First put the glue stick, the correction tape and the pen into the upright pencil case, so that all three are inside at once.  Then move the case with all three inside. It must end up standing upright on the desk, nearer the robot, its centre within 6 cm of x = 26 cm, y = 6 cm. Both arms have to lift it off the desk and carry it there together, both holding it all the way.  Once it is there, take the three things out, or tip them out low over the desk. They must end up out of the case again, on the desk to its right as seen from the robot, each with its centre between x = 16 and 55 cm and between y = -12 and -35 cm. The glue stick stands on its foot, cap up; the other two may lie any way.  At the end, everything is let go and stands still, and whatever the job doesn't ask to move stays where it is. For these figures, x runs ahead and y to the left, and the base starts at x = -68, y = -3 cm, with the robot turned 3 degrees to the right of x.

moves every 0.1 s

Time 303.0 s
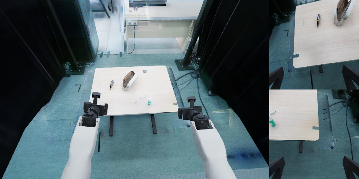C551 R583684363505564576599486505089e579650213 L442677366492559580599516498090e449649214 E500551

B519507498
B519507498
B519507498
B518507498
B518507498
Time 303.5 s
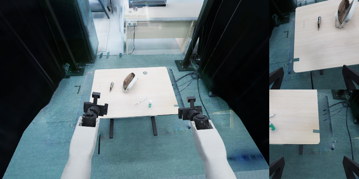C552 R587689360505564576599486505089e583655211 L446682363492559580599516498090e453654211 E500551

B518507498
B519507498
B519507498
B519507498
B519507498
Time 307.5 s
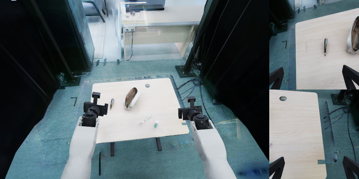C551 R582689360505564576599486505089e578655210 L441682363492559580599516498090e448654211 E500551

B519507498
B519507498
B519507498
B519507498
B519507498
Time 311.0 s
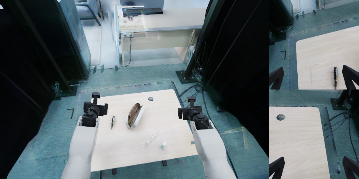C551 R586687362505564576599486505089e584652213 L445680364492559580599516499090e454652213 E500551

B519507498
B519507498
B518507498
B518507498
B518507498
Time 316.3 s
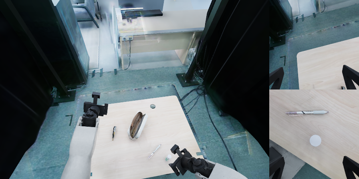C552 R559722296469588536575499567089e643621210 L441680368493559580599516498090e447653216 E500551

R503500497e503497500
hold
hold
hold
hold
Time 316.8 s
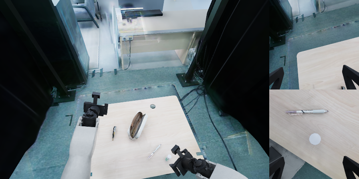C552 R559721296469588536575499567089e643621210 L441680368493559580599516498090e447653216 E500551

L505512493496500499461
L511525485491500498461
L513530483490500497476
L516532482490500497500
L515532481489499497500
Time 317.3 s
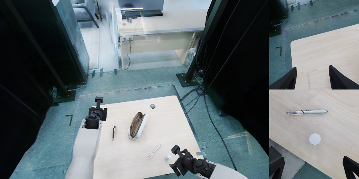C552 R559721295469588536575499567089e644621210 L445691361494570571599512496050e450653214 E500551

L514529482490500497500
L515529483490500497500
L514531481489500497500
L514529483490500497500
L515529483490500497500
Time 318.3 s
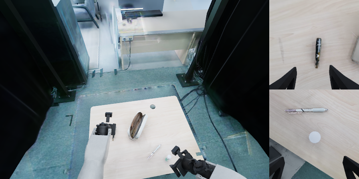C551 R563723293470588536574498567089e647620209 L460722342501590543600501495050e459652212 E500551

R499497502 L507508496495500499500e445492512
R497495502e501500501 L503504503e443496512
R498499500 L497508504e447498512
R501502500 L485512504e463498512
R502503500 L486512505
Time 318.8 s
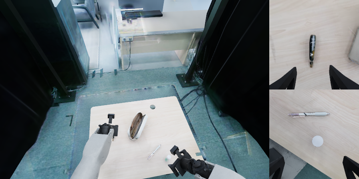C551 R559721293468587537574499567089e644620208 L460726342502592540600500495050e444650217 E500551

R502503500 L495509505
R501502500 L504508504
R501502500 L504509503
L502509503e491500507
L502507503e488500507
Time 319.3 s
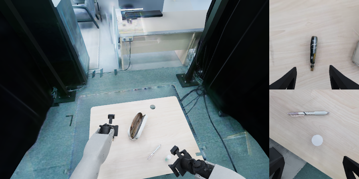C551 R560722293469588536574499567089e644620208 L463730343503592540600499495050e443650219 E500551

L498504503
L492501504
L497501502
L499501502
L499501502
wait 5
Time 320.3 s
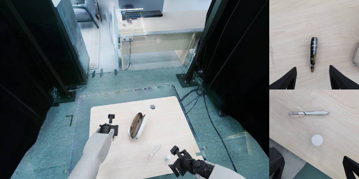C551 R560722293469588536574499567089e644620208 L461730344502592540600500494050e441650221 E500551

hold
L500502499
L500502500
L500502500
L500502500
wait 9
L500502499
L500516504500503500500
L501529508500506500500
L498533510499506501500
L496527512500503501500
L497516510
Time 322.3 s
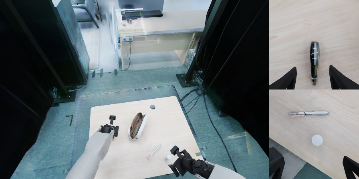C551 R560722293469588536574499567089e644620208 L460742347504592540599500489050e440648228 E500551

L501514508e498499515
L503516506e500499515
L501516506
L498509505
L501507504
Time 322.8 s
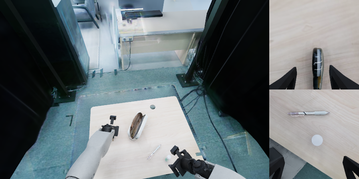C551 R560722293469588536574499567089e644620208 L460748350504592540599501489050e440648234 E500551

L502509503
L503510503
L504509503
L503508503
L503508503
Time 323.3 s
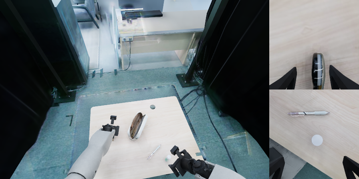C551 R560722293469588536574499567089e644620208 L461751352504592540599500489050e442647237 E500551

L503507502
L503505501
L503503500
L502502500
L502502499
L502502499
L502502499
L501502499
L501503499
L501503499
L501502499
hold
L501502500
L501502500
L501502500
L501502500
L501502500
L501502500
hold
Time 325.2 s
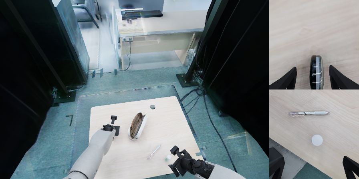C551 R560722293469588536574499567089e644620208 L461752352504592540599500488050e443647239 E500551

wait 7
L499502500500500500495
L500502500500500500495
L500502500500500500490
L500502500500500500490
L499501500500500500490
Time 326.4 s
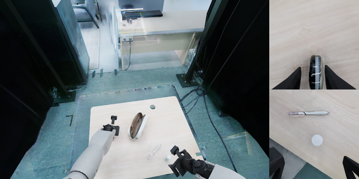C551 R560722293469588536574499567089e644620208 L461752352504592540599500488034e443647239 E500551

L499501500500500500490
L500502500500500500490
L500502500500500500490
L500501500500500500490
L500502500500500500490
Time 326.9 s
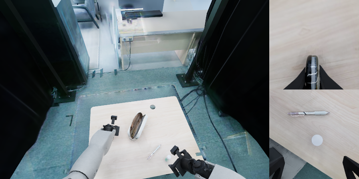C551 R560722293469588536574499567089e644620208 L461752352505592540599500488017e443647239 E500551

L499502500500500500492
L499501500500500500495
L499501500500500500495
L500502500500500500505
L500502499
hold
L499502499
L499502499
L499502499
L499502500
L500502500
L500502500
L500502499
L500502499
L500502500
hold
hold
L500502499
L500502499
L500502500
hold
hold
L500502500
L500502499
L500502499
L499502500
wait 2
L501484500
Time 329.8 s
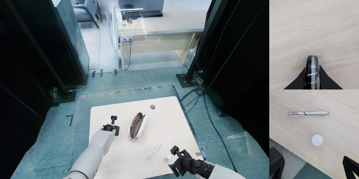C551 R560722293469588536574499567089e644620208 L462751352505592540599500488017e442647238 E500551

L502465500
L511456503501502498500
L518459503501505497500
L528461503500507496500
L533460506501507495500
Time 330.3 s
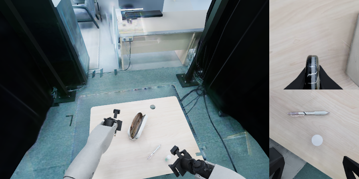C551 R560722293469588536574499567089e644620208 L470730354511591540598496481017e438647234 E500551

L537465507501508495500
L536469507501508495500e491497510
L536477508501507495500e493497514
L529482511502505497500
L526486512502504498500
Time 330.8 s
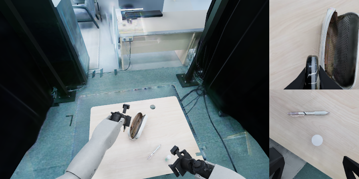C551 R560722293469588536574499567089e644620208 L488718357523589539595488470017e437646237 E500551

L521493506501503498500
L522498504500503498500e499498512
L518500504500502499500e497497514
L513498508501502499500
L507497510
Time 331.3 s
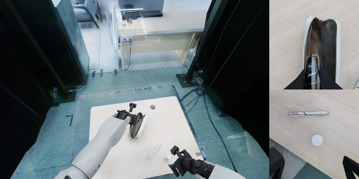C551 R560722293469588536574499567089e644620208 L498717358528588537593485465017e438645242 E500551

L508500506501501499500
L509501503e496498509
L510501502500502499500e494497510
L505499505
L500499508
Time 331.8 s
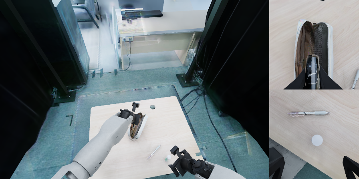C551 R560722293469588536574499567089e644620208 L503717358531588536591484462017e438644246 E500551

L503500505501500500500
L503501503e494498507
L502500503e494498506
L498499504
L494500505
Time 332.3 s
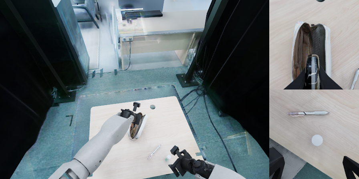C551 R560722293469588536574499567089e644620208 L505717359531588536591483462017e437643247 E500551

L496500503
L498501503
L498501502
L499500502
L499500503
L498501502
L499500502
L499500502
L498501502
L498501502
L498501502
L498501502
L499501502
L499501502
L499500502
L499500502
L499501502
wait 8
R498514508499500500469 L504513502501500502500
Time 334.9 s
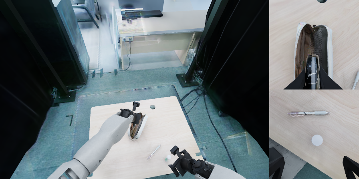C551 R560722293469588536575499567082e643621208 L504717360530588537591484462017e437643248 E500551

R496527514499500500469 L509524503502501503500
R493530518500500500483 L510529500501501503500
R486525514 L511527497500501502500
R486524512 L506525499
R487524512 L503524500501500502500e506499509
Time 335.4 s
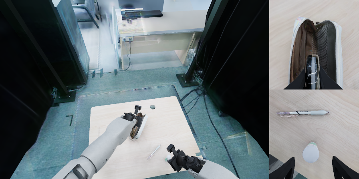C551 R558735299470589535575499567057e636627213 L506730360526588539592490462017e442643251 E500551

R491516509 L502516500e502499507
R495506505 L502514500
R496502501 L500516501500500501500
L501517500
L505511498
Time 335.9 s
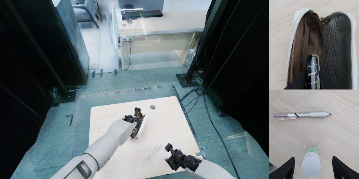C551 R557738300470589535575499566057e633630214 L505737361523589540592493462017e445642253 E500551

L506508498500500500500
L503508499
L503510499501500501500
L503510498
L504510498
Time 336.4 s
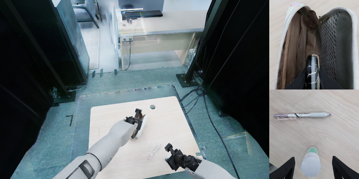C551 R557738300470589535575499566057e633630214 L506740361523588541592494462017e447642254 E500551

L503510498
L502508499500501501500
L502505498
L502503498
L501503498
L501503498
L502503498
L501503498
L501502499
L501502499
L501502499
L501502500
L501502500
L500502499
hold
hold
L501502500
L501502500
L500502499
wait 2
L500502500
L500502500
hold
L500502500
L500502500
hold
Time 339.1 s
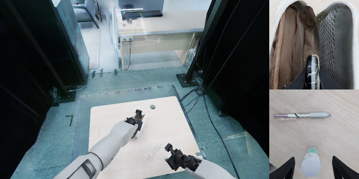C551 R557738301470589535575499566057e633630214 L506742360522589541592495462017e448642255 E500551

R500501500500500500495 L501502500500500500514
R500501500500500500495 L501501500500500500509
R500502500500500500490 L500501500500500500508
R500502500500500500490 L500502500500500500508
R500502500500500500490 L500502499500500500508
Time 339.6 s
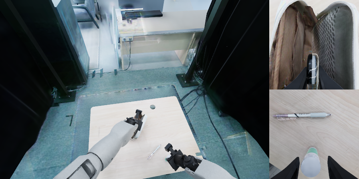C551 R557738301470589535575499566041e633630214 L506742360522589541592495462017e448642255 E500551

R500502500500500500490 L500502500500500500508
R500502500500500500490 L500502500500500500508
R500502500500500500490 L500502500500500500508
R500501500500500500490 L500502500500500500508
R500501500500500500490 L500502500500500500508
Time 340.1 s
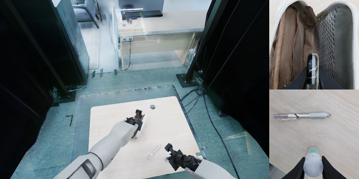C551 R557738301470588535575499566025e633630214 L506742360522589541592495462017e448642255 E500551

R500502500500500500490 L501501500500500500508
R500502500500500500490 L501502500500500500508
R501502500500500500495 L500502500500500500508
R500502500500500500495 L501501500500500500508
R500502500500500500495 L501501500500500500508
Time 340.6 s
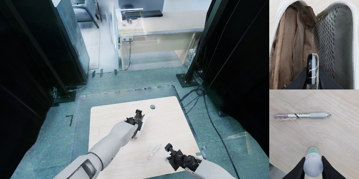C551 R557738301469588535575499567024e633630214 L506742360522589541592495462017e448642255 E500551

R500501500500500500505 L500502500500500500508
L500502500500500500508
L500502500500500500508
R500502500 L500501500500500500508
L501501500500500500508
L500502500500500500508
L500502500500500500508
L500502500500500500508
R501502500 L500502500500500500508
L501501500500500500508
L501501500500500500508
L500502500500500500508
L500502499500500500508
L500502500500500500508
L500502500500500500508
L500502500500500500508
L501501500500500500508
L501501500500500500508
L500502500500500500508
L500502500500500500508
L500502500500500500508
L500502500500500500508
L501501500500500500508
L501501500500500500508
hold
L500502500
L500502500
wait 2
L500497500
L499491500
L499488501
L497488502
L496494502
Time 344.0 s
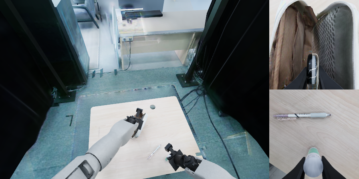C551 R556738301469588535575499567024e633630214 L507737361523588541592495461017e446642254 E500551

L497499501
L498502499
L499502499
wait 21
L500505500
L501508500
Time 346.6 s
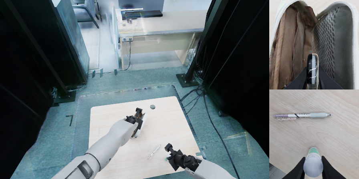C551 R556738301469588535575499567024e633630214 L506738361522588541592495461017e446642254 E500551

L501510499
L503510499
L504509500
L505508502
L504505503
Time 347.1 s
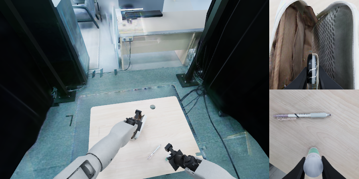C551 R556738301469588535575499567024e633630214 L506742360522589541592495462017e448642254 E500551

L503502502
L502501501
L501501501
L501502501
L501502501
L501502501
hold
L501501501
L502501501
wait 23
L499498500
L499494500
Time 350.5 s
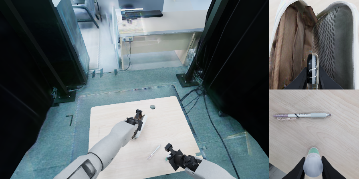C551 R556738301469588535575499567024e633630214 L507741360522588541592495461017e448642255 E500551

L499492500
L497494499
L496498499
L497502497
L498504496
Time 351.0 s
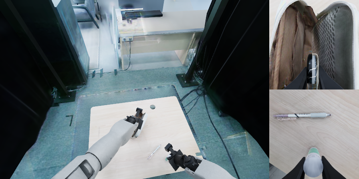C551 R556738301469588535575499567024e633630214 L507738361523588542592495461017e447642254 E500551

L499503497
L498503498
L498503498
L499502499
L499502499
L499502499
L499502499
L498502499
L499503499
L499503499
L499503499
L499502500
L499502500
L500502500
L499502500
L499503499
L499503499
L499502500
L499502500
L500502500
L499503500
L499502500
L499506499
L500508499
L500509499
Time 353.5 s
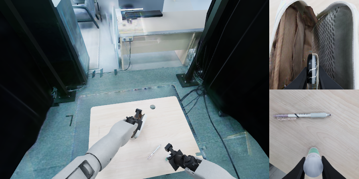C551 R556738301469588535575499567024e633630214 L505740360522589541592495462017e447642254 E500551

L502509499
L503508500
L504506501
L503503502
L502501502
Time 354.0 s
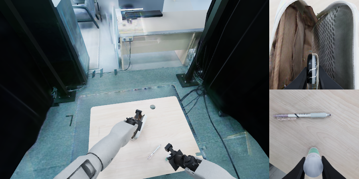C551 R556738301469588535575499567024e633630214 L506742360522589541592495462017e448642254 E500551

L502501501
L502501501
L501502501
L501501501
L501501501
hold
L501502500
hold
hold
hold
L500502501
L501502500
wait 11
L500502500500500500495
L500501500500500500495
L500501500500500500495
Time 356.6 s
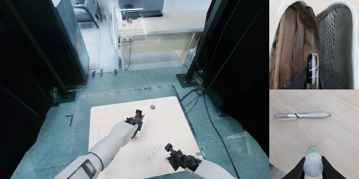C551 R556738301469588535575499567024e633630214 L506742360522588541592495462017e448642255 E500551

L499502500500500500505
L499503500
L499503499
L499502499
L499502499
L499503499
L498499499
L498495500
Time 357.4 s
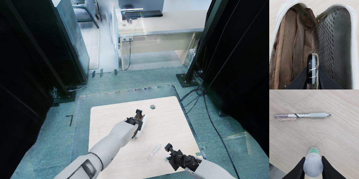C551 R556738301469588535575499567024e633630214 L507741361523588542592495461017e448642255 E500551

L498493500
L497493499
L495498498
L495502497
L496504497
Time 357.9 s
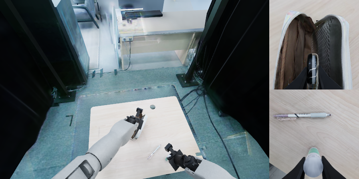C551 R556738301469588535575499567024e633630214 L508738361523588542592495461017e447642254 E500551

L496504497
L497503498
L497503498
L497504498
L496504498
L497503499
L497503499
L497503499
L497503499
L497503499
L497503499
L499503499
L500502499
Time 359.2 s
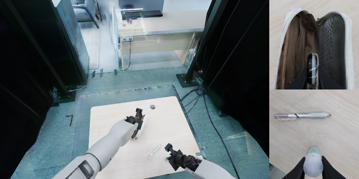C551 R556738301469588535575499567024e633630214 L507738361523588542592495461017e446642254 E500551

L500502500
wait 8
L500501500500500500514
L500502500500500500508
L500502500
hold
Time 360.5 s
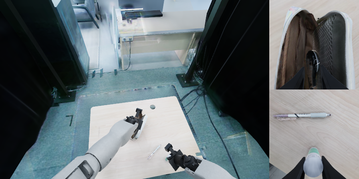C551 R556738301469588535575499567024e633630214 L507738361523588541592495461025e446642254 E500551

hold
L500502500
L500502500
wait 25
R499483502 L499483500
R498464503 L500463500
R491459516501497500500 L494456502
R486466528501495500500 L486462500502500500500
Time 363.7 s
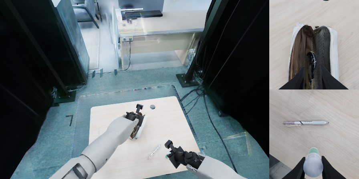C551 R554726303469589534573500569024e637627216 L507723362523588542592494461025e440642251 E500551

R482475534501495500500 L474478499504500499500
R479479534501495500500 L465493496505500499500
R478481531501495501500 L458501496505499499500
R485488520501497501500 L470502498503500500500e473495494
R487488522501497500500 L472499500504500500500e473494496
